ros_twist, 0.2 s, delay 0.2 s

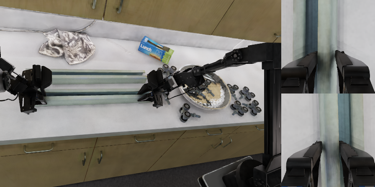R 477 -216 34, 29 46 -84, 96 -14 26, 23. L 528 165 33, 15 -52 -84, -96 13 -25, 23. Camera 29 193 710, 51 -46 -73, -37 -88 30

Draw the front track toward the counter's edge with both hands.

right_twist: {linear: {x: -0.121, y: 0.016, z: 0.007}, angular: {x: 0.03, y: 0.35, z: -0.05}}
right_gripper: {position: 0.015}
left_twist: {linear: {x: -0.108, y: 0.014, z: 0.006}, angular: {x: 0.05, y: 0.37, z: -0.01}}
left_gripper: {position: 0.015}
